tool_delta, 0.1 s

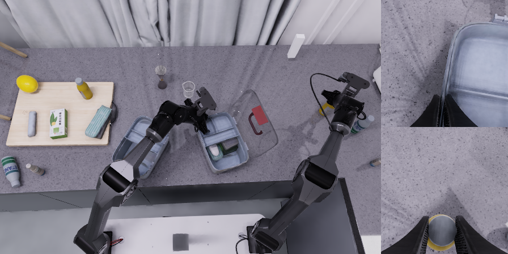R 595 900 496, 34 77 54, 84 0 -54, 24. L 92 924 422, 52 80 29, 48 0 -88, 5. Camera 1013, 3 92 38, 100 -4 0

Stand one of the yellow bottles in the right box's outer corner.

R506499490501500500476 L500500500500500500495
